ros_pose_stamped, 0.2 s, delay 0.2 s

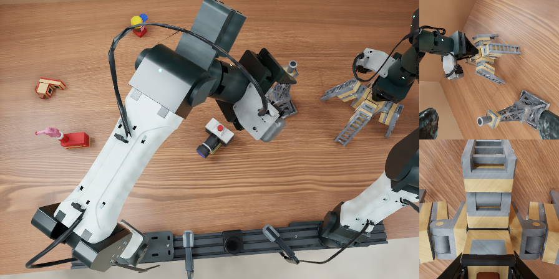R 321 -383 150, 0 1 -100, 78 -63 -1, 31. L 231 -75 364, 0 -79 -62, -47 54 -70, 67. Camera -4 50 883, 31 -1 -95, -7 -100 -1
right_pose: {position: {x: 0.3210, y: -0.3829, z: 0.1504}, orientation: {x: -0.902, y: -0.432, z: -0.004, w: 0.005}}
right_gripper: {position: 0.0310}
left_pose: {position: {x: 0.2305, y: -0.0751, z: 0.3642}, orientation: {x: 0.219, y: -0.872, z: 0.425, w: 0.106}}
left_gripper: {position: 0.0672}

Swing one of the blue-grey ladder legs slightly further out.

right_pose: {position: {x: 0.3222, y: -0.3819, z: 0.1417}, orientation: {x: -0.902, y: -0.432, z: -0.007, w: 0.007}}
right_gripper: {position: 0.0153}
left_pose: {position: {x: 0.2285, y: -0.0761, z: 0.3602}, orientation: {x: 0.210, y: -0.874, z: 0.422, w: 0.117}}
left_gripper: {position: 0.0676}
